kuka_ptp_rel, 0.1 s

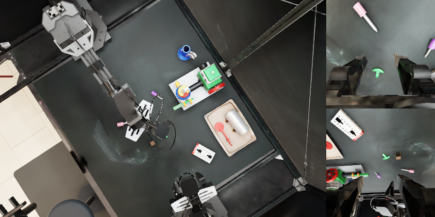R joints -4 -52 52 -7 55 8, 43 -246 195, 11 56 -82, -99 17 -2, 58. L joints 0 22 -2 1 66 -31, 4 8 87, -2 -9 -100, 84 54 -7, 50. Camera 92 -31 1059, 2 3 -100, 84 -55 0

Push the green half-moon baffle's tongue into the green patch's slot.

R: GRIP(57.3)
L: PTP_REL {A1 -0.08, A2 2.31, A3 -2.68, A4 0.77, A5 0.51, A6 1.00}
L: GRIP(49.3)
